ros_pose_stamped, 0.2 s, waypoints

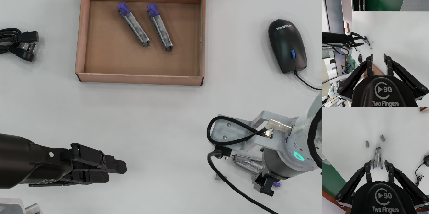R 396 -174 41, 1 2 -100, 93 -36 0, 50. L 374 82 148, 0 -69 -72, -26 70 -67, 40. Camera 299 -2 847, 25 1 -97, 0 -100 -1
right_pose: {position: {x: 0.3960, y: -0.1738, z: 0.0412}, orientation: {x: -0.823, y: -0.568, z: -0.008, w: 0.005}}
right_gripper: {position: 0.0495}
left_pose: {position: {x: 0.3740, y: 0.0818, z: 0.1481}, orientation: {x: 0.120, y: -0.919, z: 0.371, w: 0.049}}
left_gripper: {position: 0.0399}

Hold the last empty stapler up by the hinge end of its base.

right_pose: {position: {x: 0.3960, y: -0.1742, z: 0.0282}, orientation: {x: -0.823, y: -0.568, z: -0.006, w: 0.004}}
right_gripper: {position: 0.0502}
left_pose: {position: {x: 0.3737, y: 0.0817, z: 0.1480}, orientation: {x: 0.121, y: -0.919, z: 0.371, w: 0.050}}
left_gripper: {position: 0.0403}
